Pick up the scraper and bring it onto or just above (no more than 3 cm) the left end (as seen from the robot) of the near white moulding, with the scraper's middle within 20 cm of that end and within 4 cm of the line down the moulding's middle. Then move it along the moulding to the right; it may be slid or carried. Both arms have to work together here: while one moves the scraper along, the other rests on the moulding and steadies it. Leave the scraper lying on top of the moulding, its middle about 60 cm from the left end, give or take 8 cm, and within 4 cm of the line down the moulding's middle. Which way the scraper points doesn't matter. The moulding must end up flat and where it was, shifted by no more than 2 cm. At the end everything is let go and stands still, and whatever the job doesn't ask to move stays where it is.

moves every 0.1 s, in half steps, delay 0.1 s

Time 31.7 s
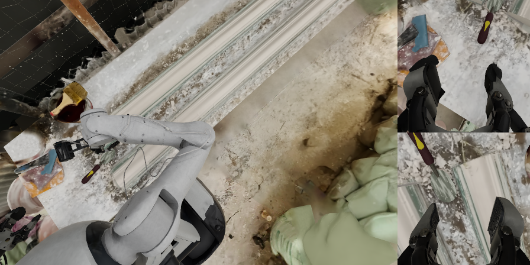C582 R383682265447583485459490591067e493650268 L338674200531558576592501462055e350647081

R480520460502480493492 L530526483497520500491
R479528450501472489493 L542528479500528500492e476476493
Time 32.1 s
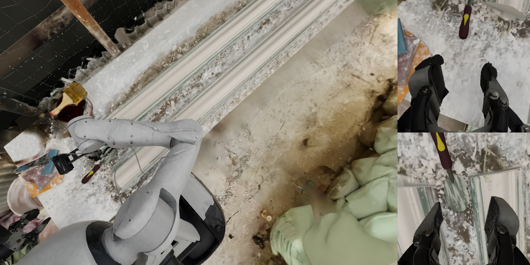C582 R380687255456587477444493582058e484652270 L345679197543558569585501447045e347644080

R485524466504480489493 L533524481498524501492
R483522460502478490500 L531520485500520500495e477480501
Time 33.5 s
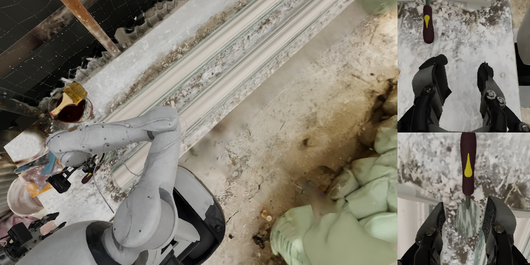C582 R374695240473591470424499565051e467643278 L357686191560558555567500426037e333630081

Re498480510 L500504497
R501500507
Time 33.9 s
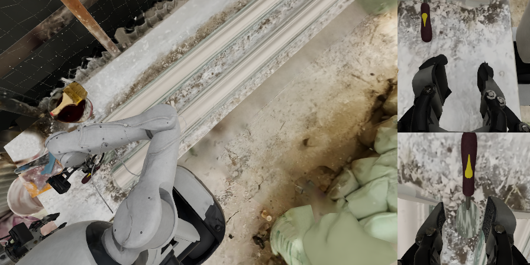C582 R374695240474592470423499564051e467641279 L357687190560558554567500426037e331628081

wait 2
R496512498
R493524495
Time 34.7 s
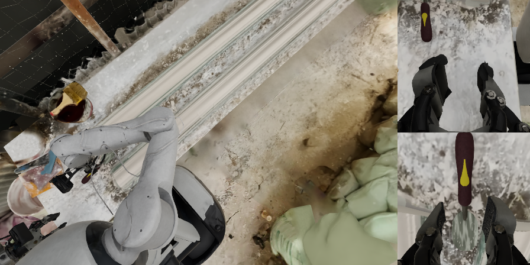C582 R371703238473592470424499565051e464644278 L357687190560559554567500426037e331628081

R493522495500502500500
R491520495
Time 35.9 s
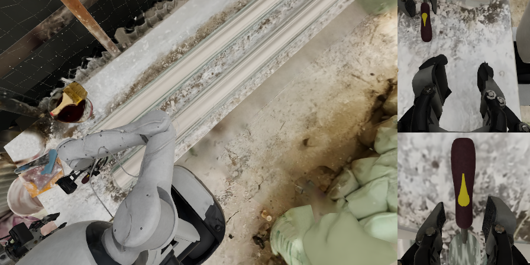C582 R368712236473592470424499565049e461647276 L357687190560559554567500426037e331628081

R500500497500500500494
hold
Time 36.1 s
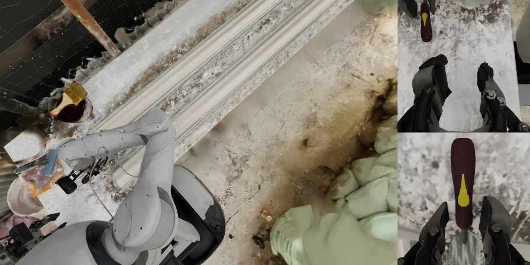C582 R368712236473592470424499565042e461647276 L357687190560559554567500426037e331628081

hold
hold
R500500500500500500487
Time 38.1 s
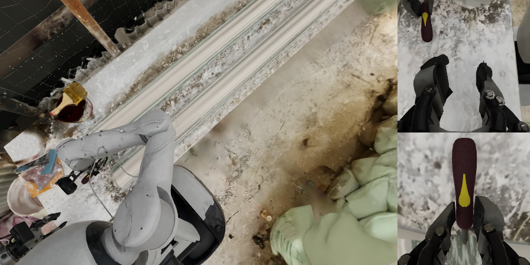C582 R368712235474592470424500565023e461647276 L358688191560559554567500426032e330628082

R506446508 L553498542500502500490e478524533
R504458507 L541498528500502500494
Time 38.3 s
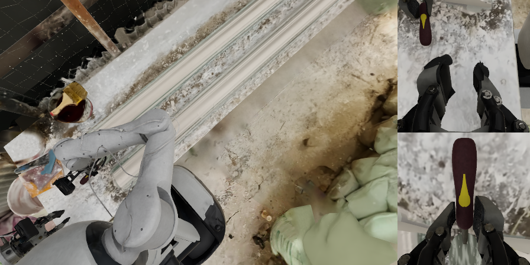C582 R369708236475592469424500565023e461646277 L361688195560559554567500426024e329630084

R517468512501502502490 L544494534502502499491
R535470515 L553498542500500500492
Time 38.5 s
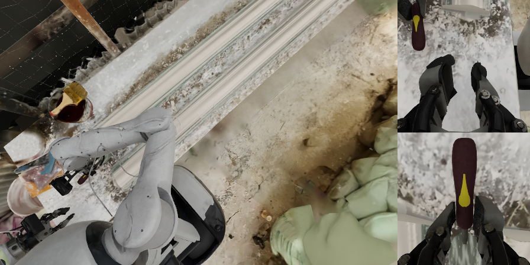C582 R370704236474592470424500565023e463644278 L365688198560560554567499426019e328634087

R539468520501504502490 L561494549503502497495e502556540
R550476523 L559494547503502497494e500552544
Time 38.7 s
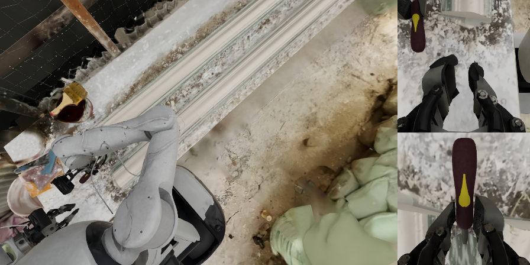C582 R374701238474592470425500566023e467642279 L371688202560560554567499426013e329640090

R561486527501504502490 L556496547502502499494
R567492528 L561494546
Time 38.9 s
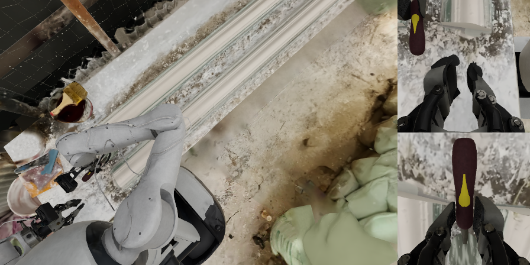C582 R380699241473592471426499567023e473640280 L376688207560560554567500426008e329645095

R543494514 L540494530
R542494517500502500490 L536498528502500499496
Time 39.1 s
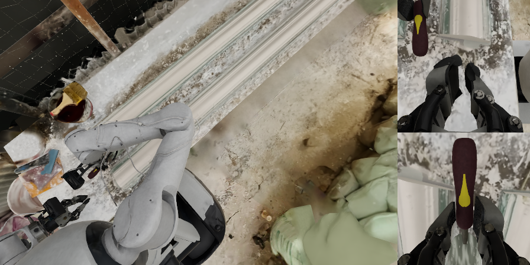C582 R386698244473592471426499567023e480637279 L381688211561559554567499425005e331651099

R555492520498504501490 L542504535
R568496527 L555500542
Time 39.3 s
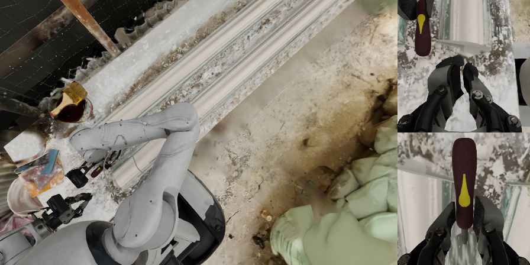C582 R390698245472592471427499568023e485635279 L385688214560559554567500426000e332654102

R547496516 L537498529
R547498513500504500490 L533506525
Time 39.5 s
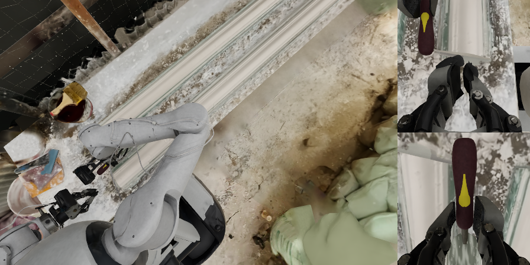C582 R396697248472592471428499569023e492632277 L390688218560559554567499426000e335659107

R560498510 L535520531
R574500514502504499490 L545522533
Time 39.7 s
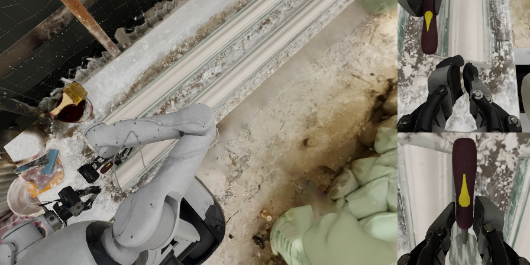C582 R401697249471591472428499570023e498629276 L393690220560559554567500426000e336661110

R545498507 L528514518
R543506499499504498490 L524524517
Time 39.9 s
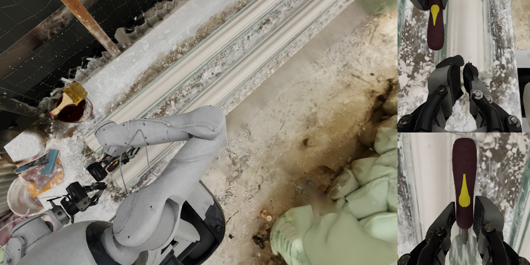C582 R408697250471592473430499571023e504625273 L396692223560559554567500426000e339664114

R549510493498504501490 L525536521
R556514496500504497490 L531536519
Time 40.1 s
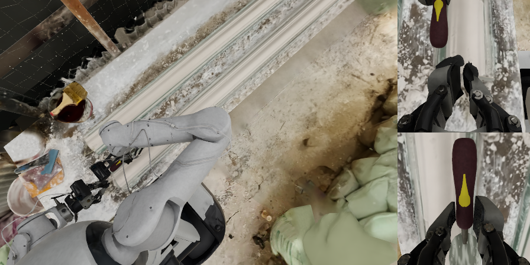C582 R411697251470591473431499572023e508622271 L398695225560559554567500426000e341666115

R535508495 L519520510
R521510491 L514518507
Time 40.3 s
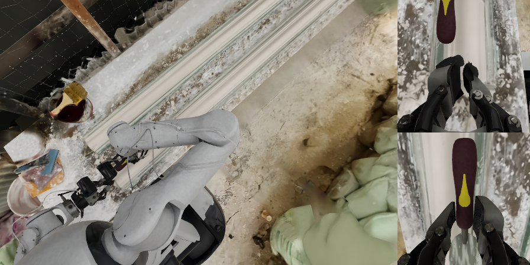C582 R416699251470592473432499573023e511619269 L401698227560559554567500426000e342667117

R518514490498502501490 L512522508
R518516490 L514522507
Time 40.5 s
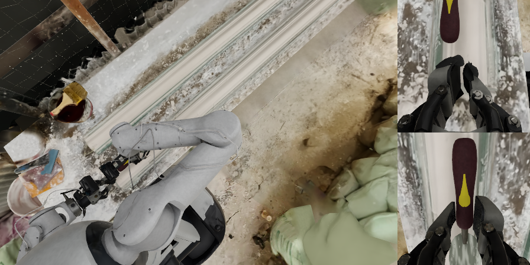C582 R418700250470592473432499573023e513618268 L402700228560559554567500426000e343668118

R515512493 L514518504
R509508492 L511512504
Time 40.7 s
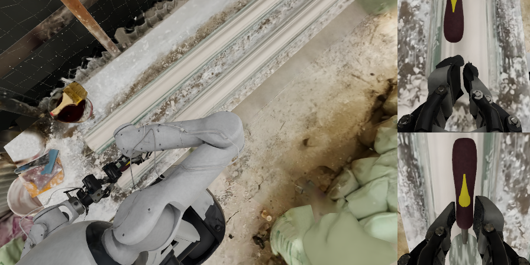C582 R420701250470592473432499574023e514617267 L403702229560559554567500426000e344668118

R506508492 L508510501
R505508493 L507510502
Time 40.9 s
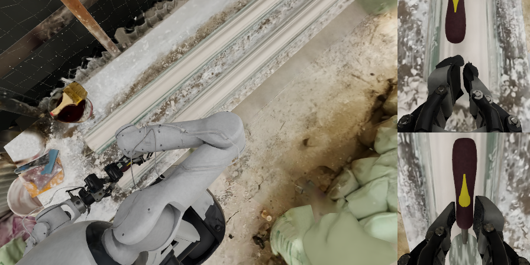C582 R420702249470592473432499574023e514617267 L403704229560559554567500426000e345669119

R505508493 L506512501
R503506495 L506508501
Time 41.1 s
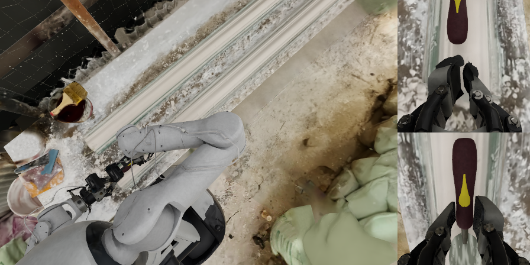C582 R421703249470592473432499574023e514617267 L403705229560559554567500426000e345669119

R502502496 L506506501
L506508501
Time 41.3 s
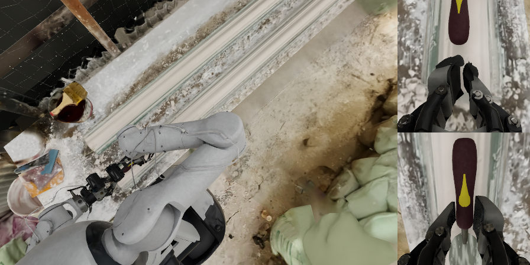C582 R421703248470592473432499574023e514617267 L404705230560558555567500426000e345669119

L503508497
L502506496
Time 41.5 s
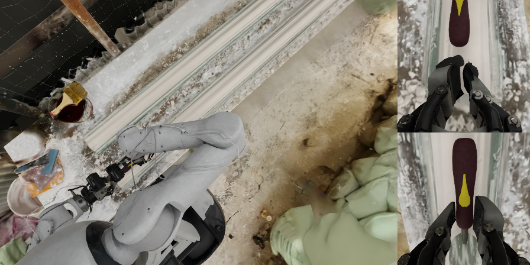C582 R421703248470592473432499574023e514617267 L404705230560558555567500426000e346669119

L502506496
L502508496
L502508496
L502506496
L502506496
L502506496
R509500508 L502506496
R518500516 L502506496
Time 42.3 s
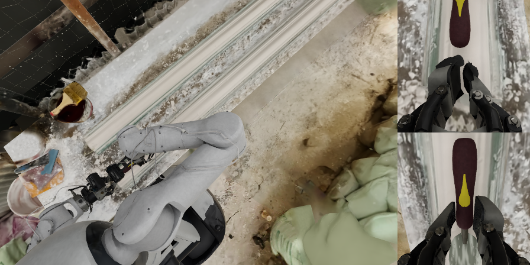C582 R421703248470591473432499574023e515617266 L404705230560558555567500426000e346669119

R536502535 L502506496
R549504548 L502506496
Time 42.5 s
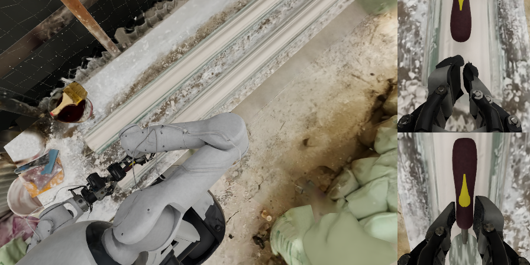C582 R423703250469591472432499573023e516615265 L404705230560558555567500426000e346669119

R541504541 L502506496
R542504538 L502506496
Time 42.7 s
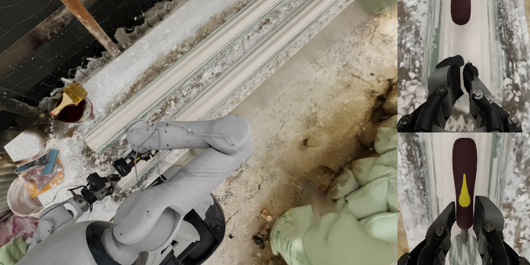C582 R428703255469591473432499573023e519611263 L404705230560558555567500426000e346669119

R550502545 L502506496
R558504556 L502506496
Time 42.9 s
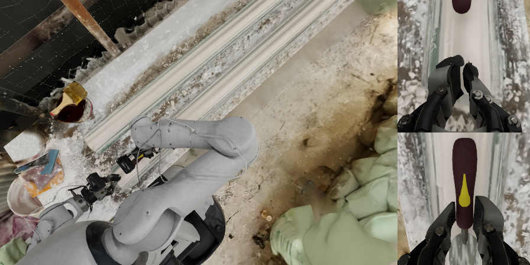C582 R432703258469591472432499573023e520609261 L404705230560558555567500426000e346669119

R536502535 L502506496
R536500535 L502506496
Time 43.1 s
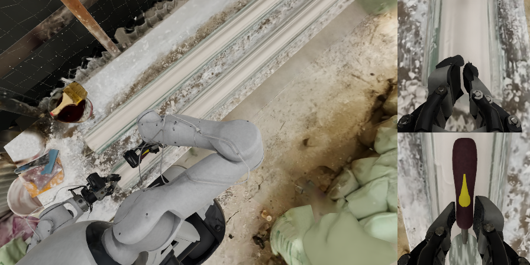C582 R437704262470591473432499573023e522606259 L404705230560558555567500426000e346669119

R545500543 L502506496
R558502558 L502506496
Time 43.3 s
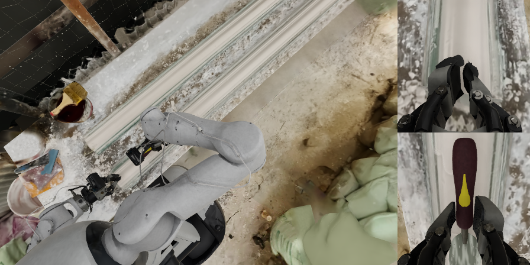C582 R441703265469591472432499573023e523604257 L404705230560558555567500426000e346669119

R536502535e499474496 L502506496
R536502535e496472498 L502506496
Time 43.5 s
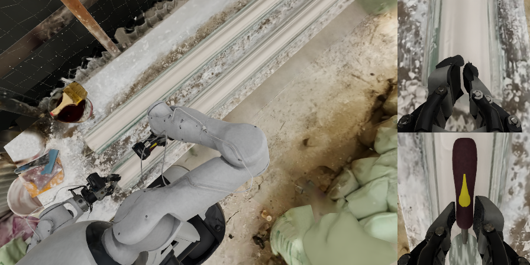C582 R446703270469591473432499573023e523602256 L404705230560558555567500426000e346669119

R549502540 L502506496
R563502555 L502506496
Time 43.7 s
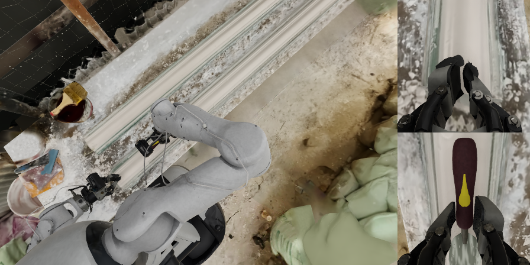C582 R449703273469591472432499573023e523600256 L404705230560558555567500426000e346669119

R538500536 L502506496
R538502534 L502506496
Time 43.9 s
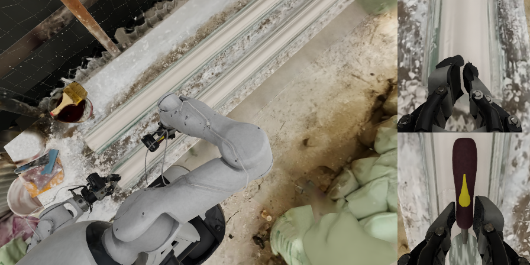C582 R454704278470591473432499573023e523599255 L404705230560558555567500426000e346669119

R547502542e491480505 L502506496
R560502554e489476509 L502506496
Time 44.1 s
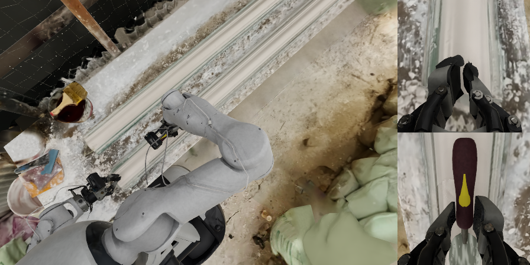C582 R457703281469591472432499573023e523598255 L404705230560558555567500426000e346669119

R541502534 L502506496
R538502534 L502506496
